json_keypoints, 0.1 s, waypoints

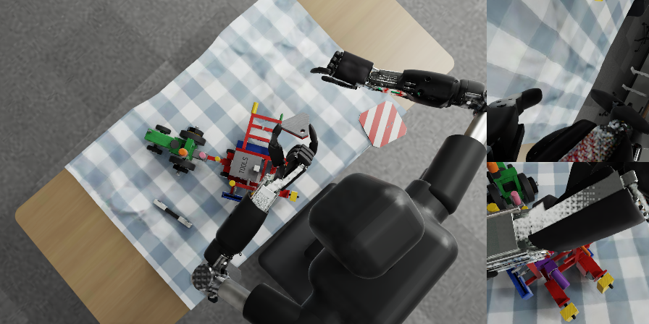R 394 -286 141, 66 33 -68, 53 44 72, 51, tips 15 12 147, -2 86 141, -2 40 81, -17 39 79, -33 39 78. L 323 -89 308, 68 -67 30, -73 -66 18, 61, tips 8 8 147, 22 92 138, 14 40 79, 28 40 75, 44 41 72. Camera 292 112 1104, 7 -7 -99, -70 -72 0
{"right": {"points": [314.7, -325.3, 223.1, 374.8, -301.7, 116.0, 412.3, -270.7, 167.0], "thumb": [15.3, 11.9, 146.5], "index": [-1.8, 86.0, 140.8], "middle": [-2.1, 39.9, 81.3], "ring": [-16.7, 38.9, 79.2], "little": [-33.1, 39.3, 78.4]}, "left": {"points": [241.0, -8.8, 271.4, 293.1, -115.6, 315.2, 352.0, -62.3, 300.5], "thumb": [7.8, 7.6, 147.1], "index": [22.3, 91.8, 137.9], "middle": [13.7, 40.4, 79.0], "ring": [28.0, 39.8, 75.2], "little": [44.2, 40.5, 72.0]}}

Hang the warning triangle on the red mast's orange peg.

{"right": {"points": [313.9, -325.8, 223.1, 374.7, -301.8, 116.9, 410.9, -272.0, 166.0], "thumb": [15.3, 11.7, 146.5], "index": [-1.9, 87.1, 140.9]}, "left": {"points": [216.3, -16.4, 271.0, 283.1, -114.3, 308.6, 326.8, -71.2, 287.1], "thumb": [7.8, 7.3, 147.1], "index": [22.3, 91.9, 137.9]}}
